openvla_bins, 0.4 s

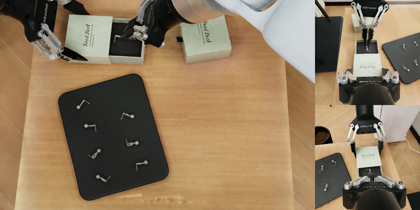R -55 -119 714, -53 13 84, 18 -95 27, 5. L -125 -117 737, 61 26 75, -7 96 -27, 78. Camera 1160, -4 -28 -96

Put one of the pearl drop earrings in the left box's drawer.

129 129 132 128 128 129 49 128 128 128 128 128 128 179
